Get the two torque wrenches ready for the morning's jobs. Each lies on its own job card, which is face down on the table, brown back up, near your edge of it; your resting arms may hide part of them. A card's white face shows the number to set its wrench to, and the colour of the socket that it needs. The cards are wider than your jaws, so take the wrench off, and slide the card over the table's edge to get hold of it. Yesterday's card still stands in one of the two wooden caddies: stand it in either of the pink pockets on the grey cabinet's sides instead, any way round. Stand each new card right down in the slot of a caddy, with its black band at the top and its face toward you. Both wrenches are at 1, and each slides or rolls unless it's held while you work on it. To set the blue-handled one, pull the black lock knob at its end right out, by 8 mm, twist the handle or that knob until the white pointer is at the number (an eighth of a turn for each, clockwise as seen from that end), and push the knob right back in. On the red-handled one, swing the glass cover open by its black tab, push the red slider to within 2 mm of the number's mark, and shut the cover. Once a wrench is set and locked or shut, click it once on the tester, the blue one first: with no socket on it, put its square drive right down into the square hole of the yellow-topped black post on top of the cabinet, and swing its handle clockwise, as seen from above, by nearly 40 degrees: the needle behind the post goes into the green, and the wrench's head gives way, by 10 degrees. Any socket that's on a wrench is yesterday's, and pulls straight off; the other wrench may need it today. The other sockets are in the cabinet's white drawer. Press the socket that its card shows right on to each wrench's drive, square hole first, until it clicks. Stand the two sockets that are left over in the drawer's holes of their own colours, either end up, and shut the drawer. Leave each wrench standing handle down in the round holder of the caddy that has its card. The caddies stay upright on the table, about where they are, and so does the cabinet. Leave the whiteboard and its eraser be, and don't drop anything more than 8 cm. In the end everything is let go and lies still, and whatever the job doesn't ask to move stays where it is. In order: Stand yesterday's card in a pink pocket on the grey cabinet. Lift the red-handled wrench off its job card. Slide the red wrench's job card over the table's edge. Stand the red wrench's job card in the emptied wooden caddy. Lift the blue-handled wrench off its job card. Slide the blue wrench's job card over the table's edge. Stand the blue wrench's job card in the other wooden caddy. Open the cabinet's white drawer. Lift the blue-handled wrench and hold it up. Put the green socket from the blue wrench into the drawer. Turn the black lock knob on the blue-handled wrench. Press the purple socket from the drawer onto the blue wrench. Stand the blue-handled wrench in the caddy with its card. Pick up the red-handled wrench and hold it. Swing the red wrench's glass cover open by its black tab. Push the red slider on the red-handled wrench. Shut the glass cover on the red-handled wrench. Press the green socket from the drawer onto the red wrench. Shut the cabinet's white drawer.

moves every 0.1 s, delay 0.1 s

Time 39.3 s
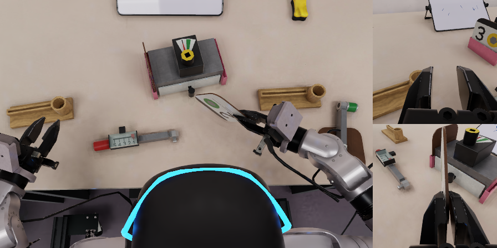C574 R528640293414526545546500589003e583616233 L435638289529519594596496471025e440634209

R482480488483480523498
R486480488486482520498
R490482489489484517498
R491481491491485516498
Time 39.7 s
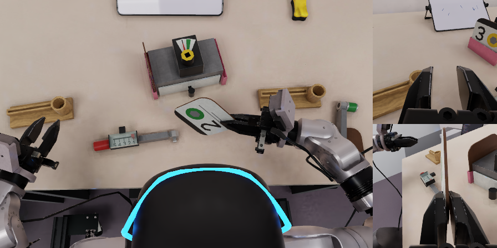C574 R522636289402508519520530593003e581620239 L435638289529519594596496471025e440634209

R495485496495491510498
R499489500498496505498
R501491502
R501490503503500502498
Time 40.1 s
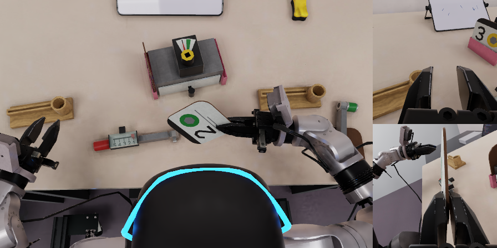C574 R520635287400500508508539592003e580622242 L435638289529519594596496471025e440634209

R501489503503500502498
R501489503503500502498
R501491503503500502498
R501494502
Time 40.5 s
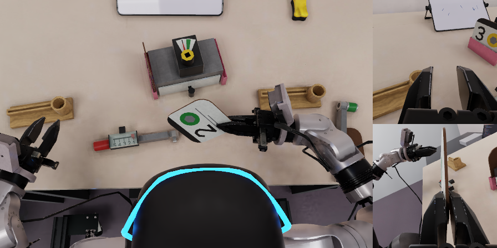C574 R520633288400499508507539592003e580622242 L435638289529519594596496471025e440634209

R500497501
hold
hold
hold
